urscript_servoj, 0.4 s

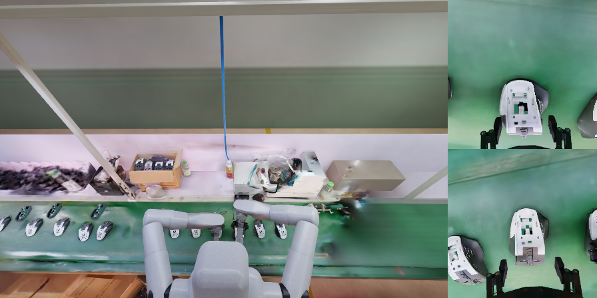R joints 99 25 -118 -98 -2 -12 62, 375 -83 88, 2 1 -100, 13 99 1, 69. L joints -92 24 118 -102 19 4 -64, 394 67 40, 25 3 -97, -12 99 0, 69. Camera -73 -7 1254, 70 2 -71, 1 -100 -2
servoj([1.7315, 0.4412, -2.0628, -1.7087, -0.0384, -0.2086, 1.0783]) # right
rq_move(4) # right
servoj([-1.6093, 0.4218, 2.0672, -1.7824, 0.3241, 0.0673, -1.1110]) # left
rq_move(3) # left

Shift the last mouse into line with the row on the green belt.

servoj([1.6415, 0.3989, -2.1058, -1.6449, -0.1071, -0.1908, 1.0081]) # right
rq_move(0) # right
servoj([-1.7494, 0.4609, 2.0267, -1.9041, 0.2127, 0.0796, -1.1813]) # left
rq_move(0) # left
